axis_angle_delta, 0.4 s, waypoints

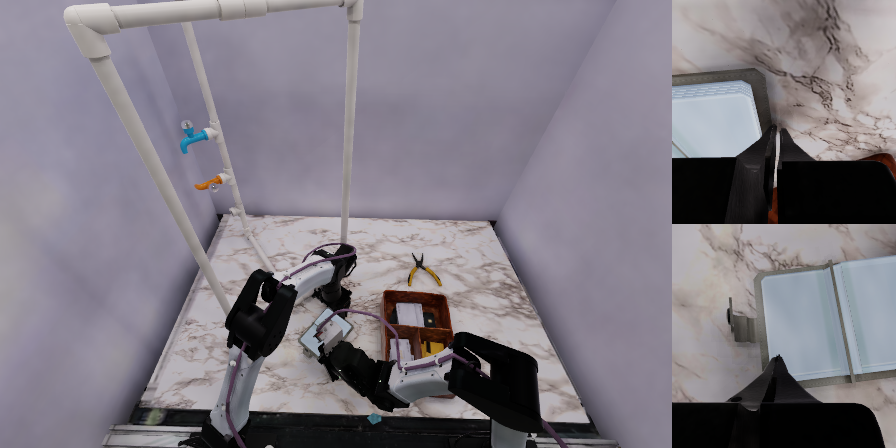R 213 101 22, 61 63 -48, 72 -70 0, 0. L 340 49 14, 7 -6 -100, 77 -63 9, 0. Camera -85 68 834, 71 0 -71, 2 -100 1

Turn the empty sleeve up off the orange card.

right position: -0.1 -0.1 -0.2
left position: 0.1 0.0 0.5; rotation: 0.13 -0.67 -0.73 0.3
